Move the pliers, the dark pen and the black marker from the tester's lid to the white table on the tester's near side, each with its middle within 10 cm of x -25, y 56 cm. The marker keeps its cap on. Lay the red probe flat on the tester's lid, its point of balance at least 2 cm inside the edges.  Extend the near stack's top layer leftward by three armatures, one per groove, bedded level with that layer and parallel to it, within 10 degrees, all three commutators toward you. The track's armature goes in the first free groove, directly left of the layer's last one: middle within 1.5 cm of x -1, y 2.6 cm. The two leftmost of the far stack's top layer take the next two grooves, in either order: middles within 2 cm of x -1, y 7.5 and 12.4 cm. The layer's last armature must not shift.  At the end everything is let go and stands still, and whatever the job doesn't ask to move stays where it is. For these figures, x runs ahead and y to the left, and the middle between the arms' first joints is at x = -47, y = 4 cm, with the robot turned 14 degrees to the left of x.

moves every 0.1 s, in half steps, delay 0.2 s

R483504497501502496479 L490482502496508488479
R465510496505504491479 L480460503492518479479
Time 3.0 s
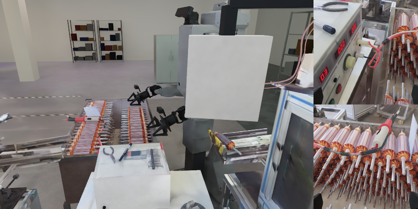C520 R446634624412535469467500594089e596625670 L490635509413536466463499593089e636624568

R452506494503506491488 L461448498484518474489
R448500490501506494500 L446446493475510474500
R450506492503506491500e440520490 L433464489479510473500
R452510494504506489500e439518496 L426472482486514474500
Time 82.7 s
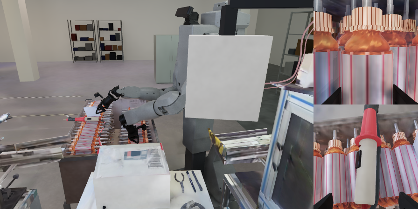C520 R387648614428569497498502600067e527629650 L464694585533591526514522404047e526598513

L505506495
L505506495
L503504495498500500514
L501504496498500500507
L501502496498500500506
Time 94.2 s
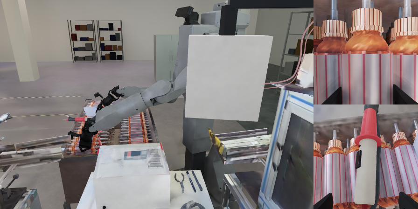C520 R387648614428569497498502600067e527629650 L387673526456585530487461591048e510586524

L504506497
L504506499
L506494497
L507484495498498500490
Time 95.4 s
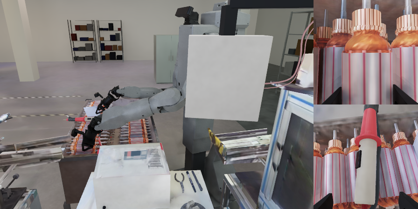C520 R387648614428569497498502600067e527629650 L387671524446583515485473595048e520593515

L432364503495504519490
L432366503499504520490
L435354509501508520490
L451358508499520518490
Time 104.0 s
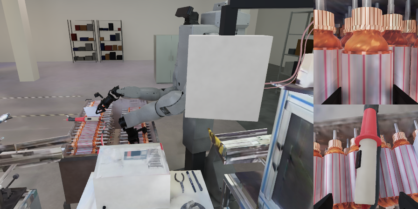C520 R387648614428569497498502600067e527629650 L466693573533591526514523404048e529595505

L506508499
L506508499
L506508499
L506506501
L506506501
R480516499501504494500 L506506501500500500514
R459530499502510488500 L506506501500500500507
R447534499502512488500 L502494498500500500506
R447528488499508492500e438476482 L497482496
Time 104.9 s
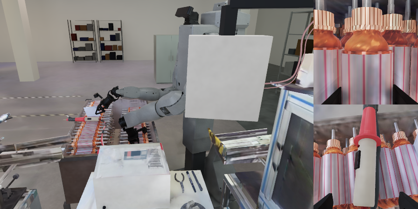C520 R384652616431572501501500600067e524628648 L466693572533591525513522403053e529595504

R451534488499504494500e443478501 L490456489
R457540499 L483438485
R468524515 L477448482
R478514512 L486454486495498509500
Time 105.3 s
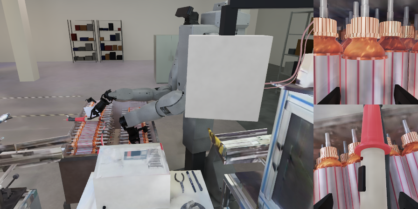C520 R375660613435576502505501600067e514625645 L468689573535590526513522403054e529594502

R484512501 L503460491492498512500
R484510499e478492516 L512462498496498511500
R488510500e481492519 L509472494495498509500e520496474
R487508508 L505476491495498507500e517498481
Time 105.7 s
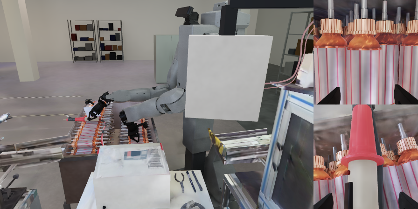C520 R372663613435576503505501600067e511623646 L467682572529593523513520403054e530590497

R486504512 L503480495497498507500
R490504504 L504482497
R492502501 L504480499499500504500
R492504501e486494514 L502480498497500505500
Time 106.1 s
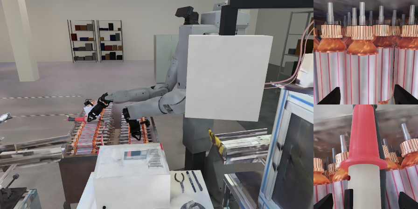C520 R370665614435576503505500600067e508622648 L469679570525595520513517402054e533590493

R492504501e485494519 L499482496
R493500505 L495488497
R494496511 L491490495
R496498503 L489490496
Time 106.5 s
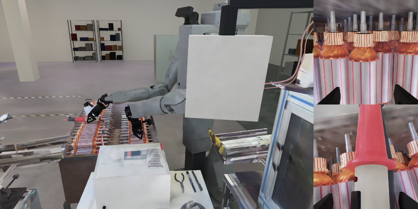C520 R370666614435576502505501600067e507621650 L471677571524595519513516402054e534590492

L489490496
L489490496
L489490496
L493492497
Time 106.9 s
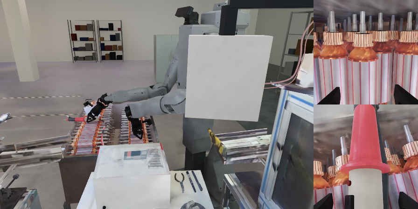C520 R369665614435576503505501600067e507621650 L471677571524595518513516402054e534589492

L498496498
hold
hold
hold
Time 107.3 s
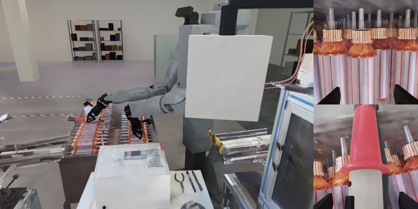C520 R369665614435576503505501600067e506621650 L470676570523596518513516402054e534589491

R500500500500502500460
R500500500500502500460
R500500500500500500460
R500500500500500500461
R500500500500500500461
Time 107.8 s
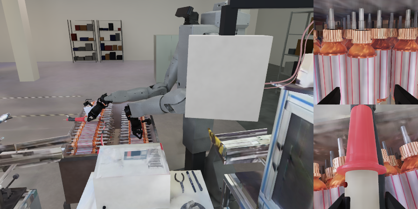C520 R369665615435576504506500600039e506621650 L470676570523596518513516402054e534589491

R500500498500500500461
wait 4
R504476497498498500490 L512488502495498507500
R507452495498496502490 L525474502492498513500
R513432484499494506490 L531472503492500513500
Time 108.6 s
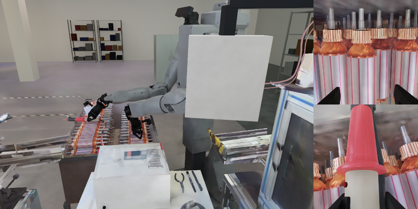C520 R369665615435576504505500600039e507621650 L471676570521596517514515402054e535588490

R516424473498492511490 L526478498492500512500
R519426470497492509490 L524480498491500510500e528512487
R526444461499488506490e510506523 L528480497492500512500e535518488
R532456448499484506490e509504527 L537482506494498513500
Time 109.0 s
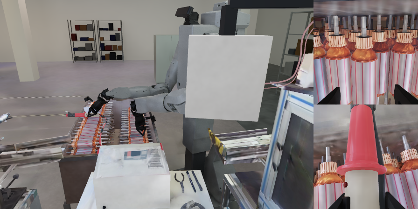C520 R373652611432574499500501600039e509623652 L475670570512599511513509401054e539588486

R522474460499488504490 L535496504495500505500
R520476472501492506490 L533494503493500505500
R526480463501488506490 L528486499492500512500e529514493
R537474439499482506490e503502530 L534478507492502515500e537516490
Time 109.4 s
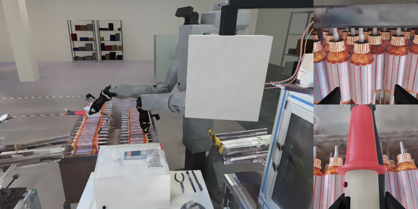C520 R377647602431572494493501600039e511623655 L480667570506600506514506401054e544590484

R537476433499480506490e497498531 L542486507494500513500
R533476442499480506490 L543492505494500511500
R525472455499484508490 L535488502494500513500
R530476448499484508490 L528486499494500515500
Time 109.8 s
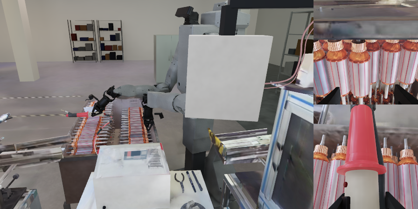C520 R386644588431570483478502598039e512624658 L486662572494600502513502401054e549591482

R536484437499482506490e489494522 L529486501496502515500e537514492
R538486435499482504490e484490523 L531490501496502515500e541518493
R533480440499482504490 L535496502498500514500
R520468450499486508490 L531496503499500516500
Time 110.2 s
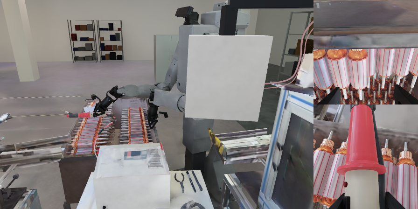C520 R395643575432569473465502594039e511624660 L489659572482598498512501401054e554592480

R523466441499486508490 L524494500501500516500
R532474434499484506490e473486509 L518496501503498516500
R537478433499482504490e469484511 L514500500505498515500e548516494
R532472438499482504490 L514504500505500515500e550518496
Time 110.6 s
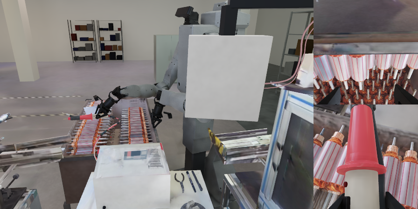C520 R400640565432566469457499590039e509622661 L493657572470595498513502401054e561594478

R518468450501490508490 L521508503505500515500
R525470441499488506490 L523508502505498515500
R535474431498486502490e470484491 L512502500505498515500
R542476424498484502490e466482489 L512504500504498513500
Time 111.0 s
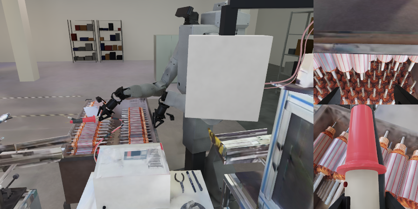C520 R406637554435565462448497585039e505620661 L495657572458591500513506401054e569595477

R535470429498484502490 L508504499504498512500e538510500
R521466442499490506490 L511504502504500510500e539512502
R526470437501490504490 L515508504
R538476427500488502490e472482468 L513506504
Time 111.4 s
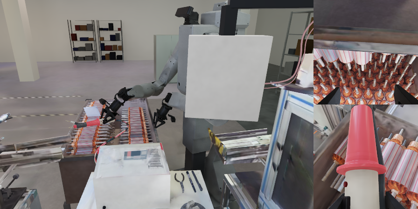C520 R414635541439566456439497579039e501618657 L495657571449586502514510401054e574596476

R546478421500486500490e468480469
R535472429500488502490
R520466438501492504490
R530472434500490502490
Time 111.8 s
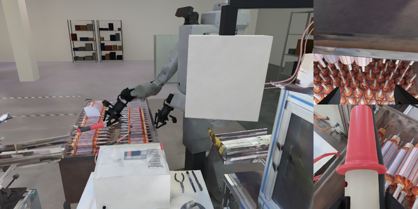C520 R423634528444567452432496573039e497616652 L497658572450586502513510401054e576597476

R540476426502488500490e471476462
R544478426502486500490e467472463 Le511506504
R533470430500486502490 Le511506504
R521464434499490504490 L504504501
